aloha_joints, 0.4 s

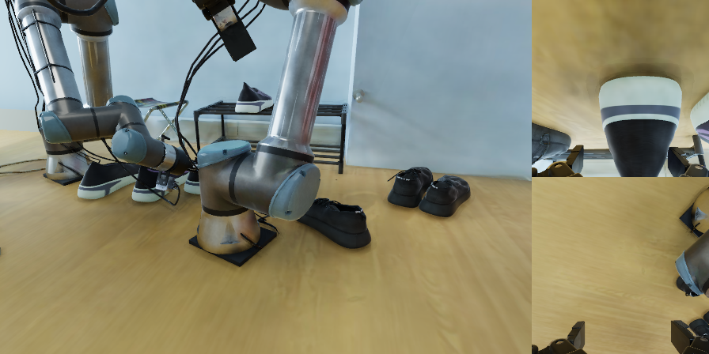R joints -90 -114 95 -52 -67 -132, -214 -621 420, 31 -38 -87, 78 62 0, 88. L joints -20 -65 113 -101 -39 -135, 180 -123 67, 86 10 -50, -12 99 0, 88. Camera -482 -831 426, 76 53 -38, 57 -82 -1
[-0.343, -1.130, 1.978, -1.759, -0.680, -2.358, 1.00, -1.569, -1.986, 1.659, -0.907, -1.177, -2.307, 1.00]

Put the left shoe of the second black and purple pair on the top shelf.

[-0.342, -1.119, 1.966, -1.741, -0.681, -2.374, 1.00, -1.569, -1.986, 1.659, -0.907, -1.177, -2.307, 1.00]
